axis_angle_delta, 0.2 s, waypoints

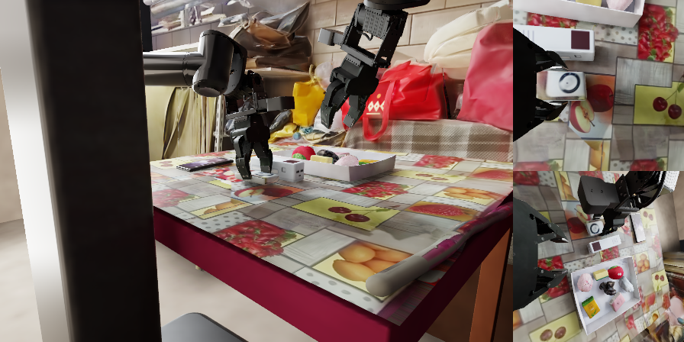R 309 -189 150, 14 40 -91, 94 -34 -1, 57. L 228 -24 23, 0 -21 -98, -100 2 0, 61. Camera -368 -541 203, 74 64 -21, 66 -75 0

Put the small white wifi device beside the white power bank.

right position: 0.0 0.0 0.0; gripper: 5.7
left position: -0.2 0.4 -0.5; rotation: 0.84 0.31 0.45 0.1; gripper: 2.0
